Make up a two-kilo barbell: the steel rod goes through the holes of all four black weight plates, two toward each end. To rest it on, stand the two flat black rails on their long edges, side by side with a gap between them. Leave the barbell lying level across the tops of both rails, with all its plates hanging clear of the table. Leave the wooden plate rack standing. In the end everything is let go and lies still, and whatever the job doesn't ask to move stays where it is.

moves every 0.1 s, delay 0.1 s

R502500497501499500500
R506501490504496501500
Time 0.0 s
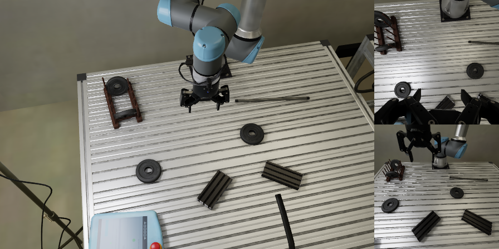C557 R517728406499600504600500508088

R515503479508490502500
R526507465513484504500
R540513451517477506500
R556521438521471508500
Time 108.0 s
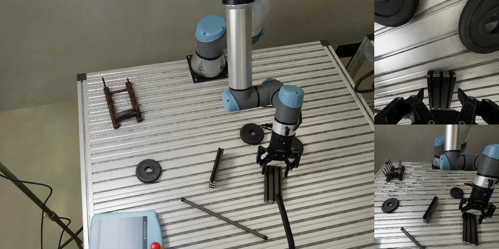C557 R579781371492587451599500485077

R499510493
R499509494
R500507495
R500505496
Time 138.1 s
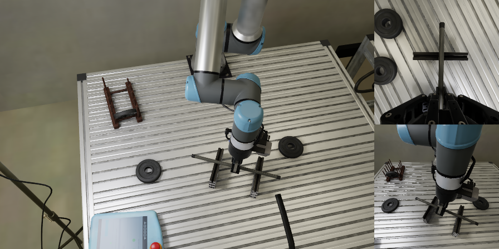C557 R544769376500600500470500404011

R499504500
R499503500
R499502500500500500514
R499502500500500500511
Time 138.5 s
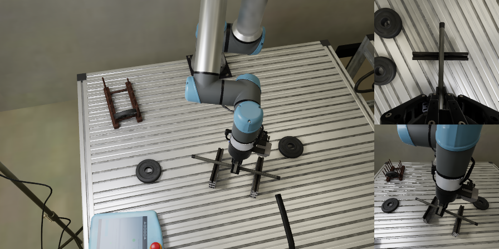C557 R544769376500600500470500404011

R499501501500500500511
R499501501500500500511
hold
hold
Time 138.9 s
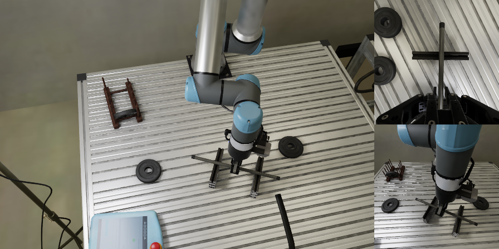C557 R544770376500600500470500404022

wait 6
R501492499
R501485499
R501469499
R500454499
R496449502506494500524
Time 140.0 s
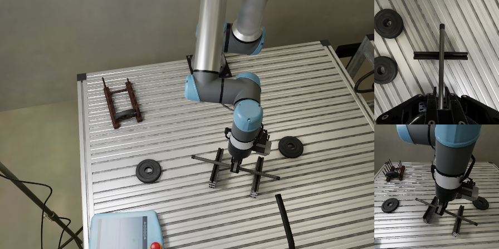C557 R544767376500600500470500404022

R491449505511487500524
R483451510517481501524
R476454513520478501523
R480465511516482501507
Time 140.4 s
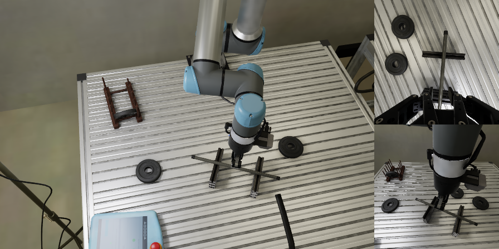C557 R542755377500600508479508403042

R485477508512488500500
R491487505507493500500
R495494502504496500500
R497497501
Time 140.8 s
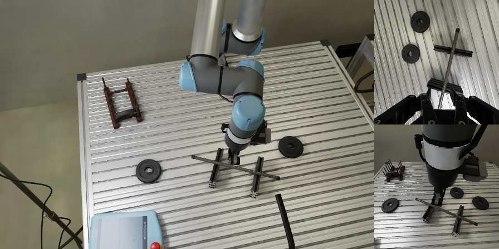C557 R538748379498598519491518402046

hold
hold
hold
hold
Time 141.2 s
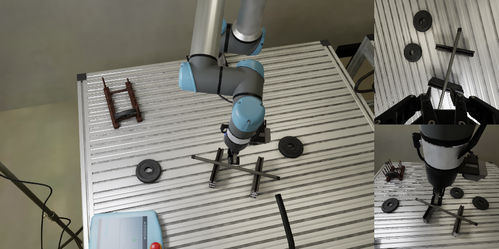C557 R538747379498598520492520402046

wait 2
R495502500
R479504502500499501500
R455507505502496502500
R427511512503493504500
R399514520506490505500
